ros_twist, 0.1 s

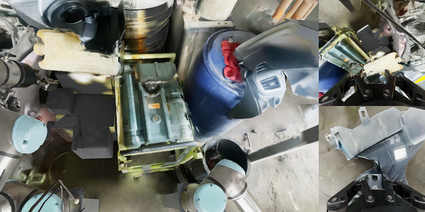R -242 -693 96, 7 2 -100, -33 94 0, 52. L 434 308 1117, 54 -13 -83, 47 86 17, 74. Camera 12 -9 1707, 46 -14 -88, -6 -99 12

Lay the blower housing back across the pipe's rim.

right_twist: {linear: {x: 0.000, y: 0.000, z: 0.000}, angular: {x: 0.00, y: 0.00, z: 0.00}}
right_gripper: {position: 0.012}
left_twist: {linear: {x: 0.000, y: 0.000, z: 0.000}, angular: {x: 0.00, y: 0.00, z: 0.00}}
left_gripper: {position: 0.075}
